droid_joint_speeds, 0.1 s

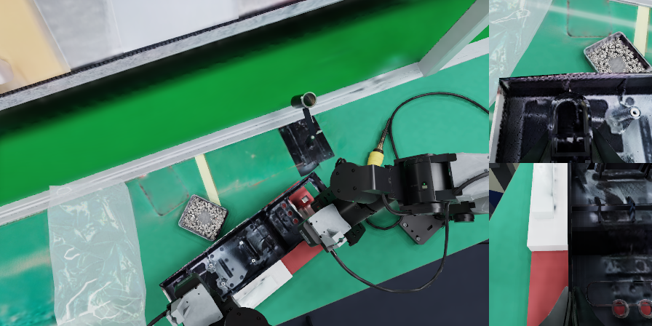R joints 50 70 32 -12 -25 -27, 145 -30 98, 6 72 -69, 100 -8 1, 3. L joints -52 47 30 -38 -32 -38, 204 191 125, 71 -6 -70, -8 -100 1, 24. Camera 206 82 760, 19 -16 -97, -65 -76 0

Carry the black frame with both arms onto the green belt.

[-0.37, 0.33, 0.28, -0.08, -0.18, -0.23, 1.00, 0.62, 0.50, 0.14, 0.62, 0.50, 0.62, 1.00]
